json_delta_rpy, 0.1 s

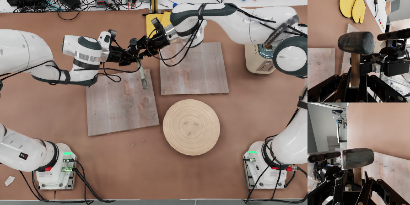R 477 103 219, -24 88 -42, 7 -41 -91, 54. L 451 91 210, 18 -79 -58, 14 -57 81, 26. Camera -97 -4 1034, 36 3 -93, -1 -100 -3

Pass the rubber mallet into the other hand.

{"left": {"grip": 0.00}}
